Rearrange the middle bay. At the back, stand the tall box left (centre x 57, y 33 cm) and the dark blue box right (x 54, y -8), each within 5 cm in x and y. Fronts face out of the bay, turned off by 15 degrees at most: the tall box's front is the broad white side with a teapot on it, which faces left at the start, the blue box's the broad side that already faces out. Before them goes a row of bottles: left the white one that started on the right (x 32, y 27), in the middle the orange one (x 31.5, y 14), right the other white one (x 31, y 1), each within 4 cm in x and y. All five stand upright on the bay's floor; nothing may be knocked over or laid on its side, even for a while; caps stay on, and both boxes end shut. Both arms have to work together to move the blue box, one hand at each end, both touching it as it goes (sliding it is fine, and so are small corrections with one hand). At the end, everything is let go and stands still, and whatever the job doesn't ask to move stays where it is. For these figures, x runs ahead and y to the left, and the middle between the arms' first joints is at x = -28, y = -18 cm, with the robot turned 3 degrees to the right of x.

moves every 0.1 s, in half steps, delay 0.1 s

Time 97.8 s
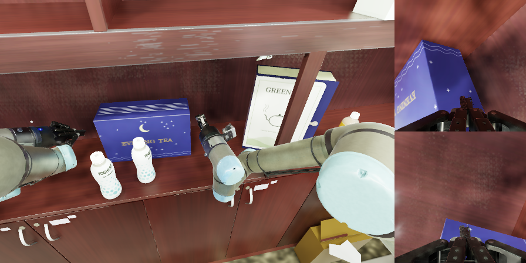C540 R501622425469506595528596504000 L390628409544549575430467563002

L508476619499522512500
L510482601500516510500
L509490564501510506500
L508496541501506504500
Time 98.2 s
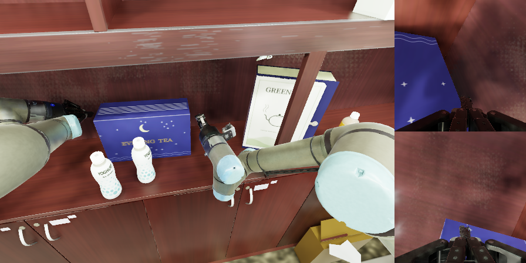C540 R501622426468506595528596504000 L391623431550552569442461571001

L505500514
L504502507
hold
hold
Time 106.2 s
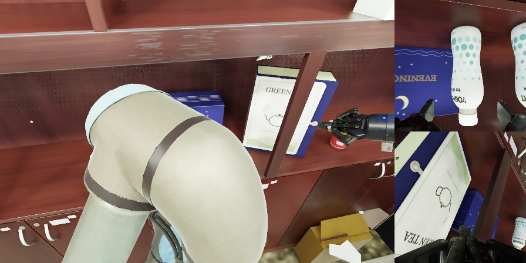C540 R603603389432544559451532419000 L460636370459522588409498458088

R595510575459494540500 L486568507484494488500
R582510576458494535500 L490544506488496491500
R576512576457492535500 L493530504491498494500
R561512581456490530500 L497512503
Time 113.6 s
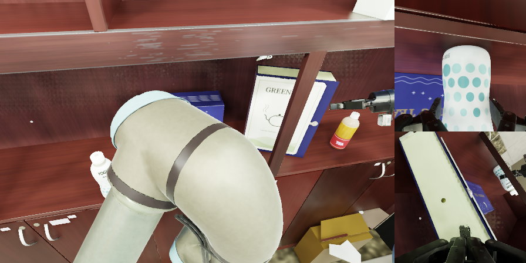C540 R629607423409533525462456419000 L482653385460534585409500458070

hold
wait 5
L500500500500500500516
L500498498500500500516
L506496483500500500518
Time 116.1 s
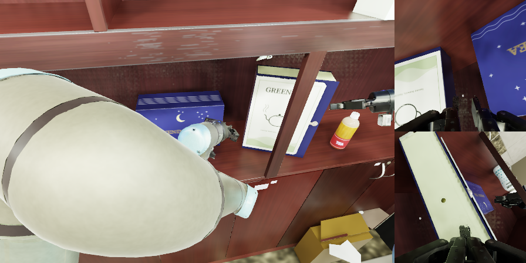C540 R629607423409533525462456419000 L531621412542548577419482556014

L562448608505568514493
L557458603508566508495
L554464598509562504500
L546476581510552502500
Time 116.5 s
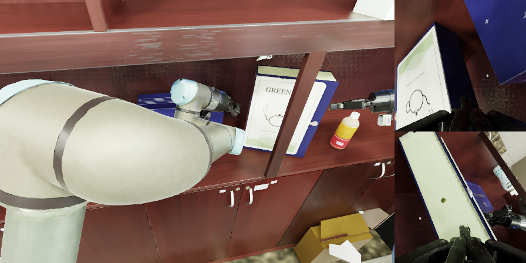C540 R629607423409533525462456419000 L543611432568550554451475584001

L539480569508544500500
L525492543506528499500
L516494529504518499500
L506500510502506500500
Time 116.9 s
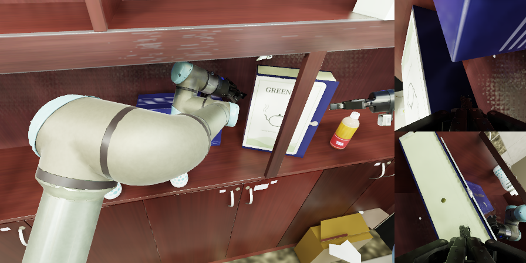C540 R629607423409533525462456419000 L550608443579548538474470592001

L503500505
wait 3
R498500501 L502500499
R494500501 L506500499
R485500503 L513498497
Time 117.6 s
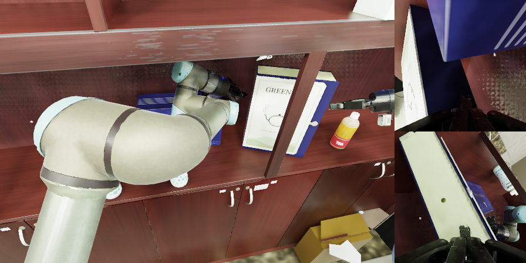C540 R628607423409533525462456419000 L550608444580548537476470592001

R479500503 L522498495
R474500504 L524498494
R477500503 L524498494
R481500502 L517500496
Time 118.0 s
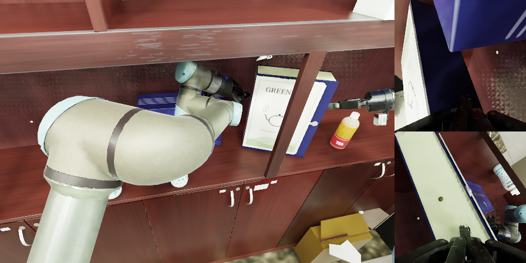C540 R625607424409533525462456419000 L554608444580548537476470592001

R487500501 L513498497
R494500501 L507498498
R494500501 L507498498
R496500499 L509498496
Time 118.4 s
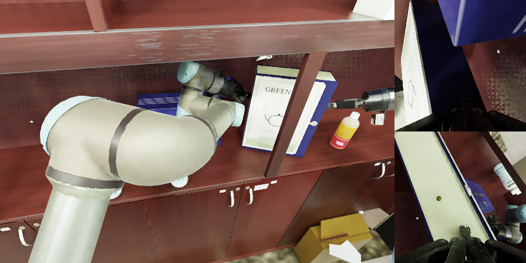C540 R623607424409533525462456419000 L555608444580548537475470592001

L507498496
L507498496
L507498496
L507498496
L507498496
R496492499 L509490496
R496484499 L509482496
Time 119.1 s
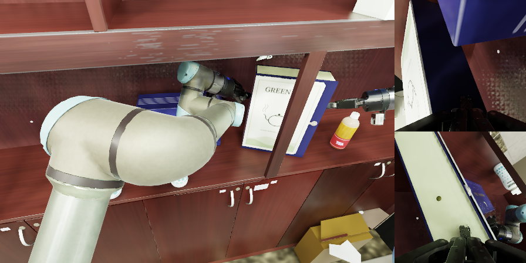C540 R623607424409533525462456419000 L555608444580548537475470592001

R491480502500498500500 L501478488
R487484503500496500500 L493476480500500498500
R472492506500492500500 L475482461500496498500
R461498509500488500500 L461488447500492498500
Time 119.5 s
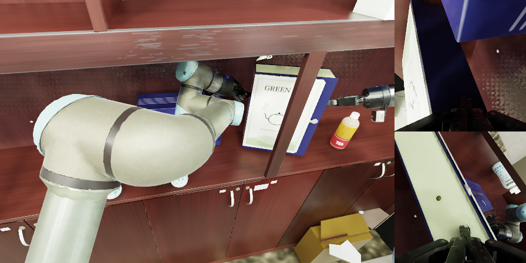C540 R622604425409533524463456418000 L553606442579548538474470592001

R441500512500484500500 L444490427502490499500
R430500516500482502500 L434488416503488497500
R415502512500480502500 L424488416501486496500
R407502508500478502500 L422488423501484496500
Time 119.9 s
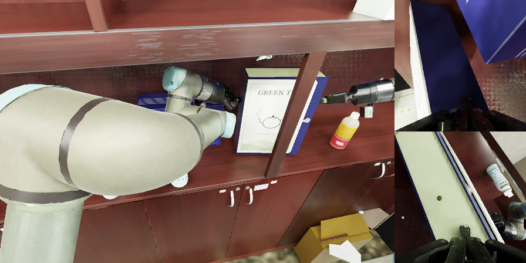C540 R612604427407533515471456415000 L541606429576547544467470590001

R397500500500478500500 L416490440500484498500
R394500497500478500500 L411490450502484499500
R390500488500478500500 L405490467502484499500
R390502486500478502500 L403492474502484499500
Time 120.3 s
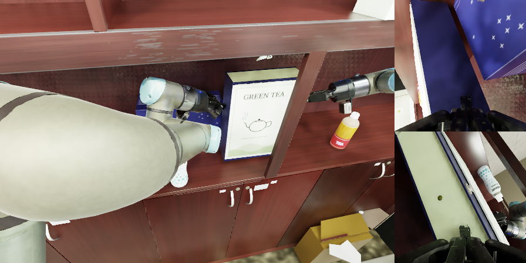C540 R594604427406533502483456412000 L524606419571547552457471585001

R389502481500478502500 L399492482501484496500
R387500483500480502500 L399492482501486496500
R387500483500480500500 L399490484501486496500
R387500483500480500500 L399492484502484499500
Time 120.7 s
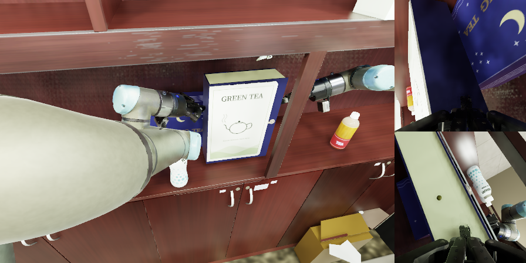C540 R574604425406532490495456410000 L504606415566546560447471580001

R389500483500480500500 L399492482502486499500
R387502481500480500500 L399492482502488499500
R389500481500484500500 L401490482500492498500
R387500481500486500500 L399492482500492498500
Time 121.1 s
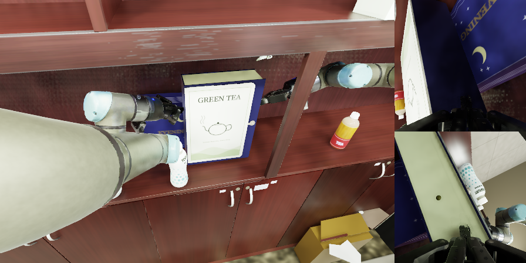C540 R554604422408533478506457410000 L484605412560545566440471574001

R387500481498486500500 L399494482500492498500
R387500483498486500500 L399494482502492499500
R389500483500486498500 L401494484502494499500
R389500481500486498500 L401494484502494499500
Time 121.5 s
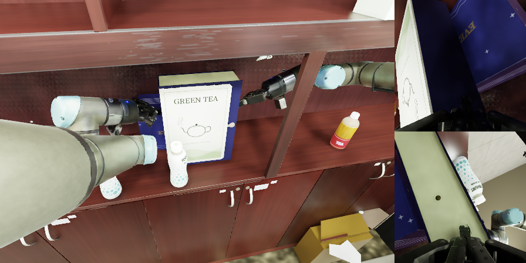C540 R535604419410533470513456411000 L464605409556545570435471570001

R389500481500486498500 L399494484500494498500
R389502481500486500500 L399496484500492498500
R389502481500486500500 L399496486500492498500
R389500481500486500500 L399496486500492500500
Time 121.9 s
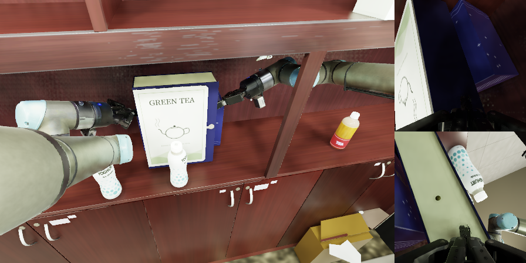C540 R515605416414535463520456412000 L445605406552544573431472566001

R393500482500486498500 L402496487500494500500
R396500481500486498500 L405496485502494499500
R411502485500488498500 L420496489502494499500
R423502485498492500500 L433496490
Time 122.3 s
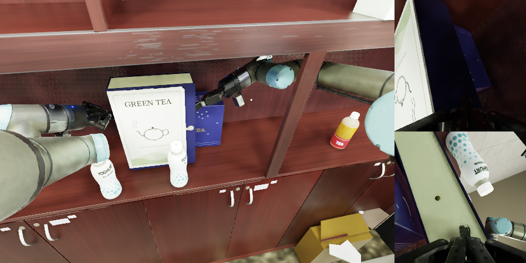C540 R498604414417536457526457414000 L428605404549544575428472563001

R449502490500494500500 L458496494
R461502491 L470496497500500498500
R481506493 L490502500
R489514495 L498508500
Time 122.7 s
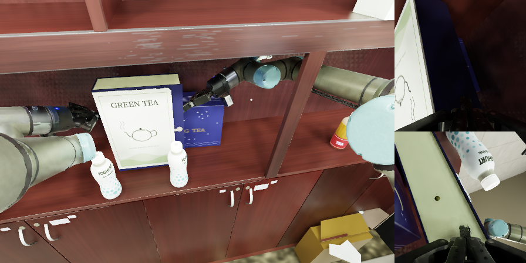C540 R487605412419536453530457415000 L417605402547544577426472561001

R497514497 L506512501
R499514498 L504512501
R499510498 L504506501
R499506498 L504500499
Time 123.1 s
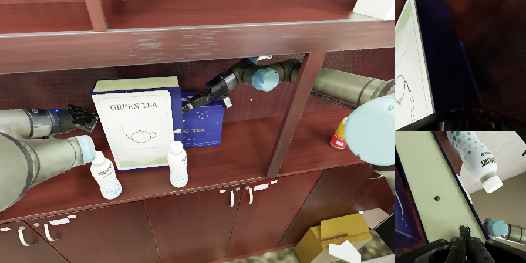C540 R487606412419536453530457415000 L416607402547544577426472561001

L504498499
L504498499
L504496501
L504496501
L504496501
L504496501
R504500501 L504496501
R510500502 L504496501
R536500513503504503500 L504498501
R557498526509508506500
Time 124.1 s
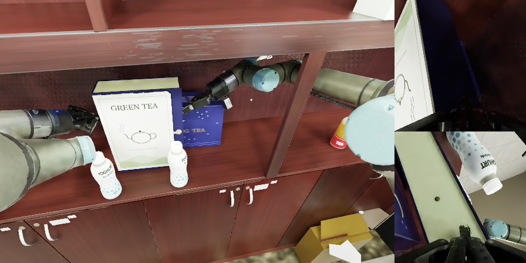C540 R488607412419536453530457415000 L417607402547544577426472561001

R590498545516514510500
R608500555520516511500
R630504558520520509500
R635508554517520506500
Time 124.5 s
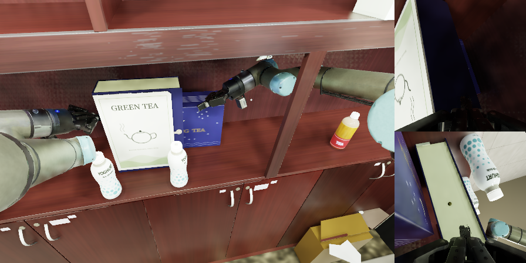C540 R502608418414535462526465410000 L417607402547543577426472561001

R641516538512524503514
R642522526510528500510
R643528512506534499521
R645530506504540501509
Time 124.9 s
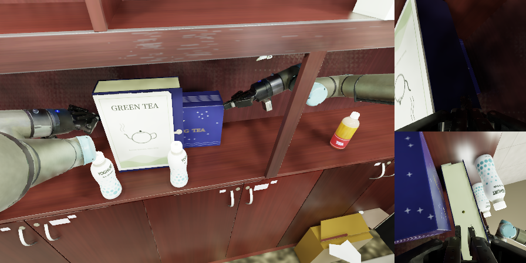C540 R530611426408536481510475404011 L417607402547543577426472561001

R646534501501544502522
R645536496501546502511
R644538494504546501522
R644538492504546501512
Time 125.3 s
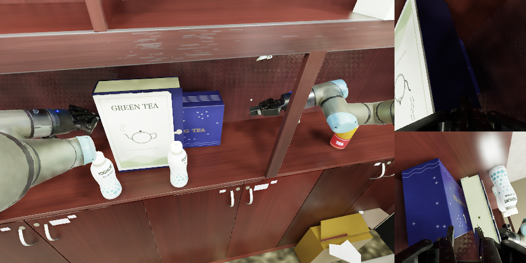C540 R557618426406535508483477404032 L417607402547543577426472561001

R645540488504548501523
R645540486504548501513
R643540481504548501524
R643538481506548499513
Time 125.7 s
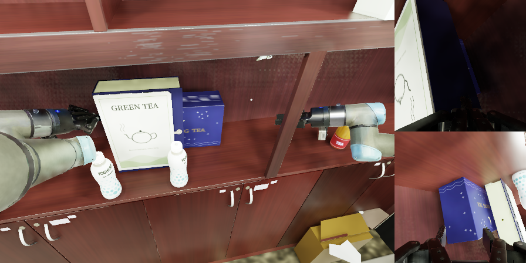C540 R584625424413533536456479413055 L417607402547543577426472561001

R643540477506550499523
R643542477506552499512
R644542475506552499518
R644540475507550498508
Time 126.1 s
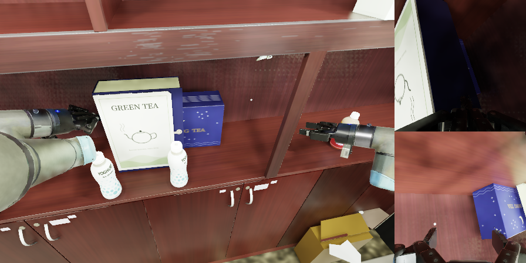C540 R610632419429531564430483431078 L417607402547543577426472561001

R646540476505550497508
R646540476505550495500
R647538480506550493500
R648536485504548491500
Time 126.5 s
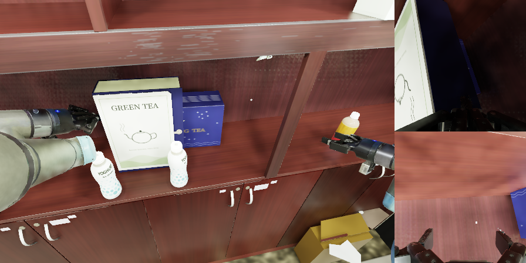C540 R636639415454529584411488456087 L417607402547543577426472561001

R640530493500544490500
R632526499499540487500
R609520502497532487500
R590516503495526488500
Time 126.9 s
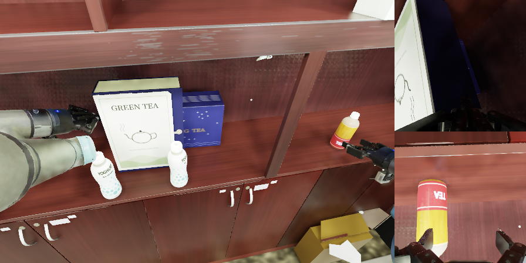C540 R659643414478530593402494479087 L417607402547543577426472561001

R557508502494516492500
R539504501495510495500
R516500500
R506502499
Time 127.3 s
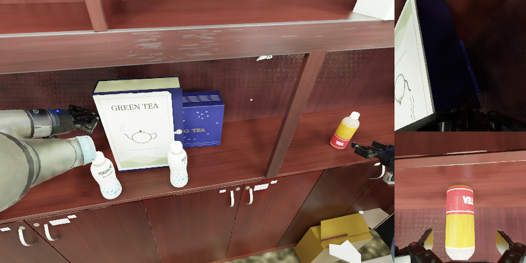C540 R672645414492534594400499491087 L417607402547543577426472561001

R502500500
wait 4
R500502508
R498504518
R495508538
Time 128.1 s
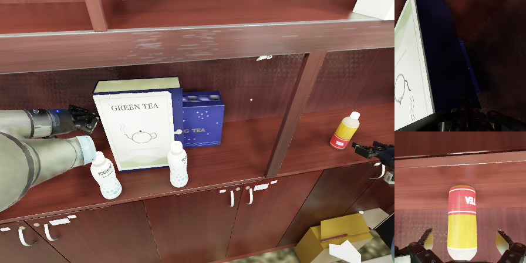C540 R672645415492535593400500492087 L417607402547543577426472561001

R494512552
R494514568
R492516574
R492516576
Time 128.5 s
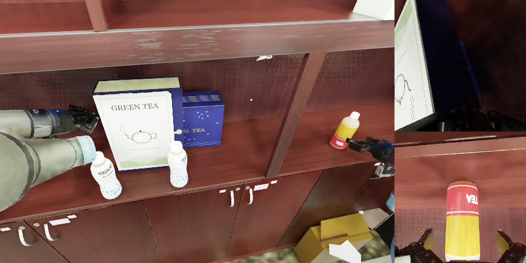C540 R671647425492535594400500492087 L417607402547543577426472561001

R493516572
R493514562
R495514552
R495510536
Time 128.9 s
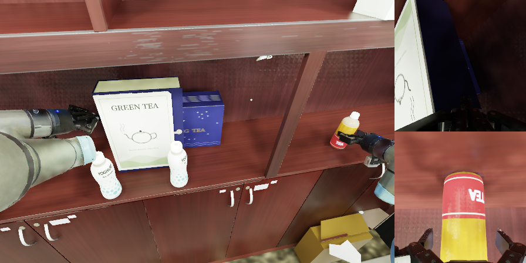C540 R670650438492535594400500492087 L417607402547543577426472561001

R498508524
R498504510500500500460
R499504504500500500460
R498502500500500500460
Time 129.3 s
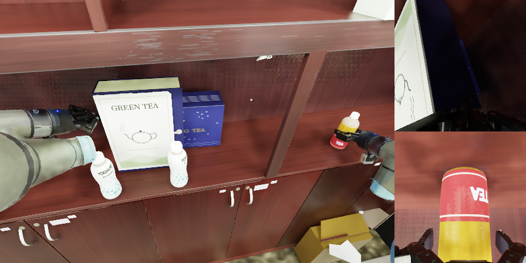C540 R670650442492535594400500492078 L417607402547543577426472561001

R500502500500500500464
R498502500500500500474
R498502500500500500476
R498502500500500500476
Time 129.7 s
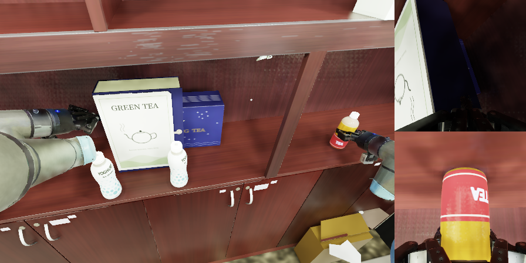C540 R670650442493534594400500492059 L417607402547543577426472561001

R498504500500500500476
hold
hold
hold
hold
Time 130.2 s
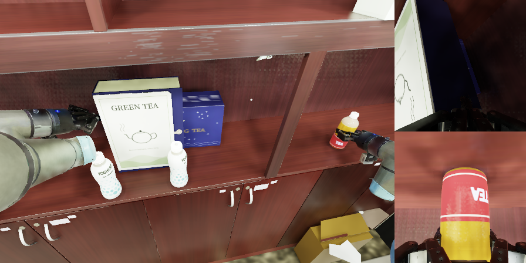C540 R670650442493534594400500492059 L417607402547543577426472561001

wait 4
R500496500
R500488500
R488476491
R478466482
R450468459500504500490
R434472443
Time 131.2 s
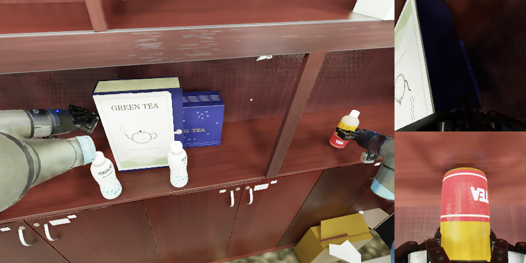C540 R667647440493535593400500492058 L417607402547543577426472561001

R410482422502506500490
R405488417502508500490
R396494411502508500490
R396496411500508500490
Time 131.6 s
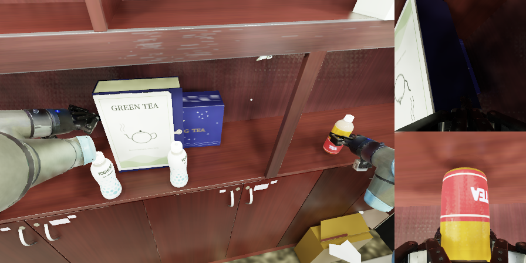C540 R654645428496535594400500496058 L417607402547543577426472561001

R396494411502506499490
R396496411500506500490
R398498411502506500490
R397500409
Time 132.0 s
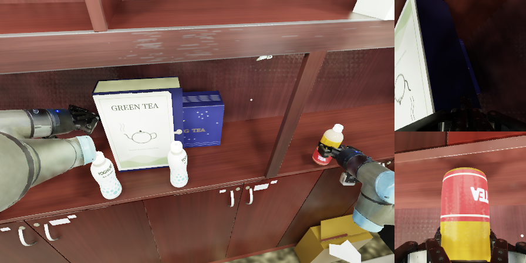C540 R632644409501535594400500501058 L417607402547543577426472561001

R397500409502504500490
R399500407
R399500407
R401498406500498500490
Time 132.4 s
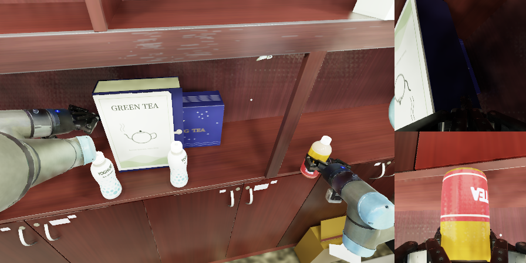C540 R613645392503535594400500503058 L417607402547543577426472561001

R396498411500494500490
R394496419502492500490
R383496432502492500490
R376494441502492500490
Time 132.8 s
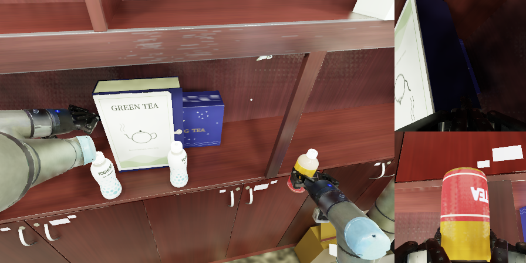C540 R594645376500535594400500499058 L417607402547543577426472561001

R371494456502492500490
R370494466502490500490
R366494476500490500490
R363496479500490500490
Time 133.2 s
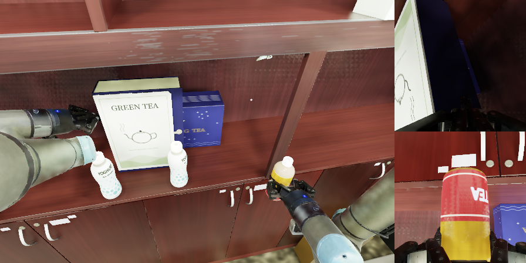C540 R570645368494534594400501494058 L417607402547543577426472561001

R363496481500492502490
R365498481501492502490
R364498483500492500490
R364498483500492500490
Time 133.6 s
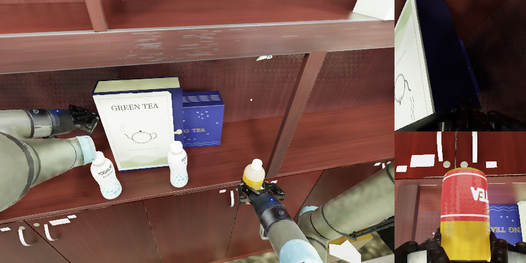C540 R544644365489534593401500488058 L417607402547543577426472561001

R364496483500492500490
R364498483502492500490
R364498485502492500490
R364498485500490500490
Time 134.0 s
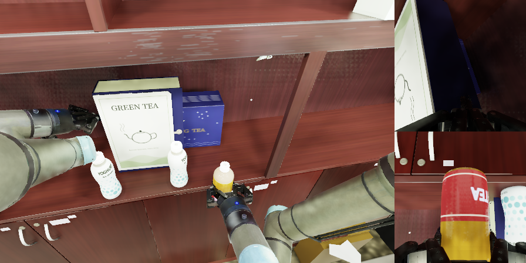C540 R519644362484534593402501482058 L417607402547543577426472561001

R365496488500490502490
R364496492500490500490
R364498500500492500490
R365500506500492500490
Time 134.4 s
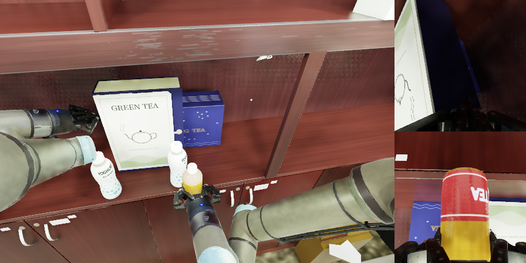C540 R494644360478534591403500476058 L417607402547543577426472561001

R369502524500492502490
R372502537500490500490
R383504558500492500490
R392506570500492500490
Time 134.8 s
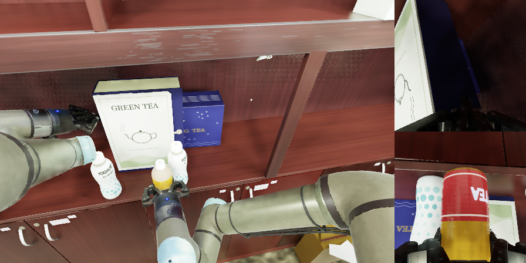C540 R469644365473535590404500471058 L417607402547543577426472561001

R410510573500494500490
R424512568500494500490
R451516550
R467522535
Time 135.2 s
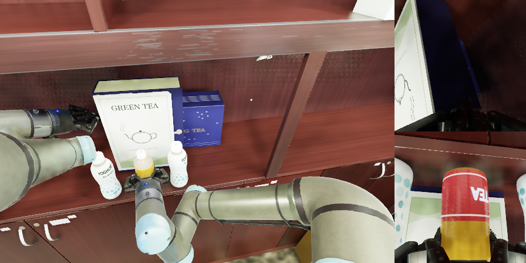C540 R454646376470535589405500467058 L417607402547543577426472561001

R486524515
R494522509
R501514502
R500508502
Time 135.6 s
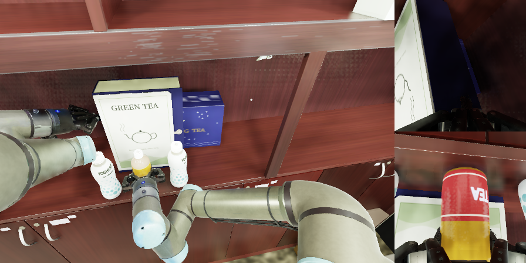C540 R450650380469535589406500467058 L417607402547543577426472561001

R500506502
R500506500
R502506500
R502506500
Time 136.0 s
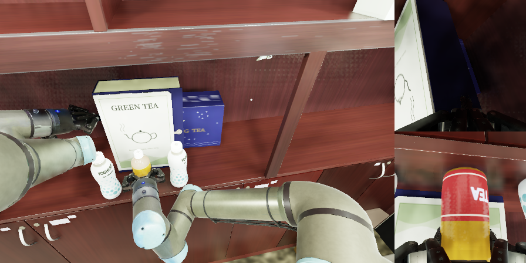C540 R450650380469534589406500467058 L417607402547543577426472561001

R502506500
R502506500
R502504500
R502504500
R502504500 L494498499
R502504500 L490498498
R500504500500498498514 L481494495505502505500
R500504500500498498511 L474492496511506513500
R502504500500498500527 L468488494521512524500
R502504500500500500521 L470482495529518532500
